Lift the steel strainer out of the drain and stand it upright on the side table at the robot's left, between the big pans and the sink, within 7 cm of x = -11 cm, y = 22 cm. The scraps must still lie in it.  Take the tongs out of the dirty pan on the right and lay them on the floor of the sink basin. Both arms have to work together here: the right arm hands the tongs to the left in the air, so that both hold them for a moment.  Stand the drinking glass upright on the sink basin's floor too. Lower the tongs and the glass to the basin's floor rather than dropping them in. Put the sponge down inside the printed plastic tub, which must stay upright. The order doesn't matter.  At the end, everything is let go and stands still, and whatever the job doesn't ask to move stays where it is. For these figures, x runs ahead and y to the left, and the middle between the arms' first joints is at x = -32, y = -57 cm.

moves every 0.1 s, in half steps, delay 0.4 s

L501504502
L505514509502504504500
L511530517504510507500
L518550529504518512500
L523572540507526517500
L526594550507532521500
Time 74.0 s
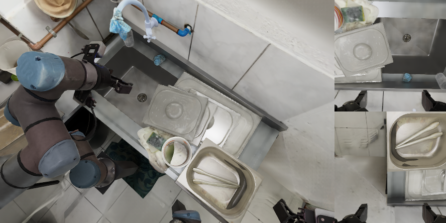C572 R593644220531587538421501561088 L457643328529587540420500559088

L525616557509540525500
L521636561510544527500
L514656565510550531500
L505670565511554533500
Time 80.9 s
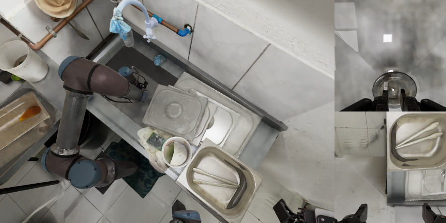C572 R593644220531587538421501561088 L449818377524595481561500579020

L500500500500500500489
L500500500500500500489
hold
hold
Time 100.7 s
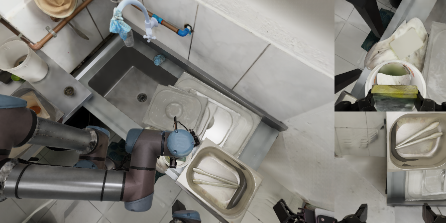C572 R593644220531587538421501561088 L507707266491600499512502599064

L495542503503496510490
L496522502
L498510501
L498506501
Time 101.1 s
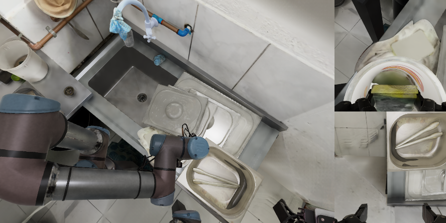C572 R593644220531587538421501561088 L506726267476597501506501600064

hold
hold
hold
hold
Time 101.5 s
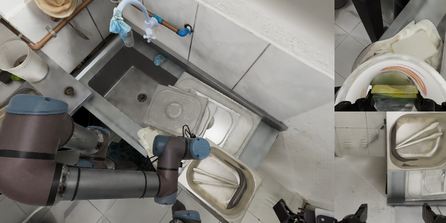C572 R593644220531587538421501561088 L506728267474597501505500600064

hold
L499498498500500500514
L500498500500500500514
L500498500500500500514
L500498500500500500514
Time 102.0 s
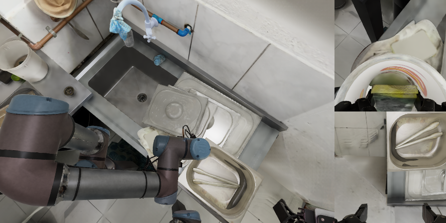C572 R593644220531587538421501561088 L506729267474597501505500600064

L500498500500500500514
hold
hold
hold
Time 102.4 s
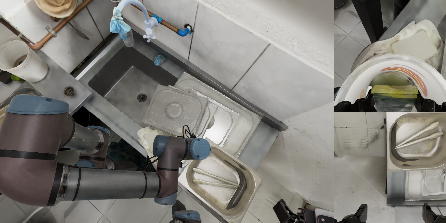C572 R593644220531587538421501561088 L506729267474596501505500600077

hold
hold
hold
hold
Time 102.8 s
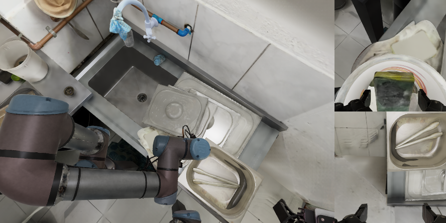C572 R593644220531587538421501561088 L506728267474596501505500600078

hold
L502454499499490494500
L503408501499482489500
L513388502498466488510
L521382505497452490510
L530400509495442496510
L537416510496436500510
L542432512495432503505
L545444512494432506500
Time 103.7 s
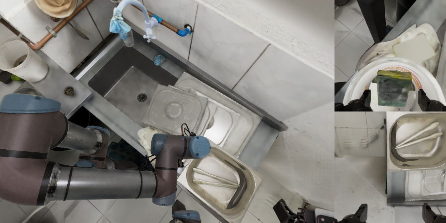C572 R593644220531587538421501561088 L507718267478597499496500600078

L545450512493430508500
L545452512493430508500
L545454512493430508500
L547454511493430508500
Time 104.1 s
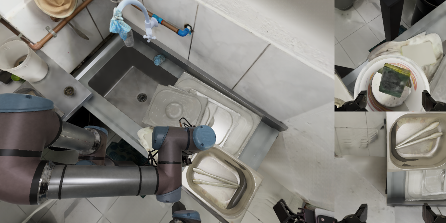C572 R593644220531587538421501561088 L512708268479597491469502595088

L548456513493430508500
L548456513493430508500
L548456513493430508500
L548456513493430508500
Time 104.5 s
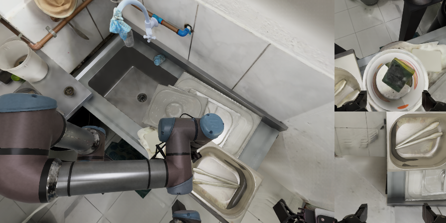C572 R593644220531587538421501561088 L518702269481596481440503580088

L548454513492432506500
L548454513492432506500
L548454513492432506500
L548456513493430508500
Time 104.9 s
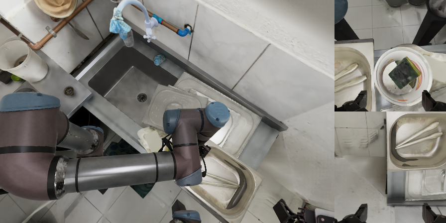C572 R593644220531587538421501561088 L523697271484595474422503562088

L548456513493430508500
L548456513493430508500
L537466510494446506500
L526478507496464505500
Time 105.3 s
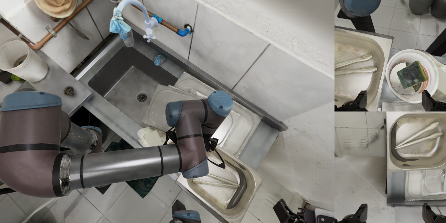C572 R593644220531587538421501561088 L529691272490594468407503538088

L514488506496480502500
L508494502498490501500
L504498503
hold
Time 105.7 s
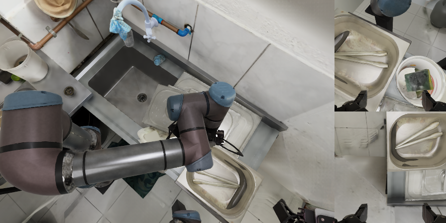C572 R593644220531587538421501561088 L534687273496593463401500512088

hold
hold
hold
hold
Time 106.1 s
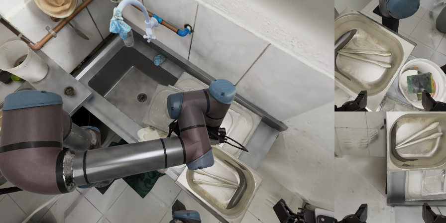C572 R593644220531587538421501561088 L535686274497593463400500508088

hold
R500502500
R500510504499504503500
R502522508501508506500
R500538513501512511500
R500556518500518518500
R499574523501524522500
R497590529500528525500
R494604535499534528500
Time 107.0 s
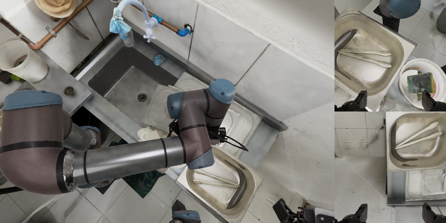C572 R593646220530588538423499563088 L535686274497593463400500508088

R487618539497538529500
R479628543495542530500
R471638544494546531500
R463646546492550532500
